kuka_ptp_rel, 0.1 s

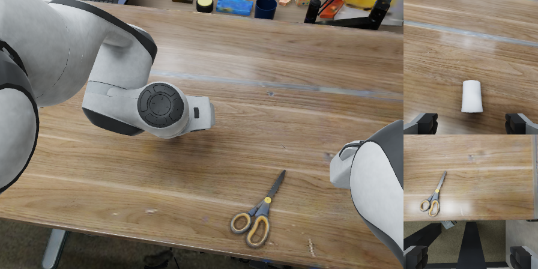R joints -1 -37 0 -159 0 121 46, 330 -255 300, -1 1 -100, -3 -100 -1, 78. L joints -5 25 -3 -127 91 170 -63, 548 124 94, 47 10 -88, 22 -98 0, 64. Camera 93 -15 794, 52 7 -85, 14 -99 0

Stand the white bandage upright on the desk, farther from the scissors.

L: PTP_REL {A1 -0.05, A2 0.06, A3 0.01, A4 0.07, A5 0.11, A6 -0.05, A7 -0.15}
L: GRIP(67.4)
